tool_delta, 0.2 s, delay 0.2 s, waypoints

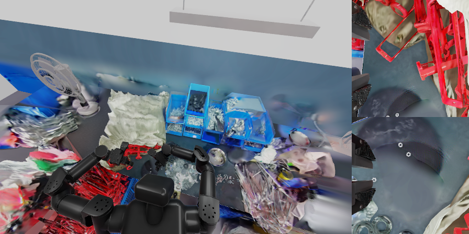R -103 1168 437, -12 99 10, 62 -1 79, 21. L -369 1095 432, 3 98 17, 98 0 -19, 58. Camera 1234, 2 75 66, 100 -3 0

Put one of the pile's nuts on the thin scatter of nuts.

R481513508503494485501 L501500500500500500501
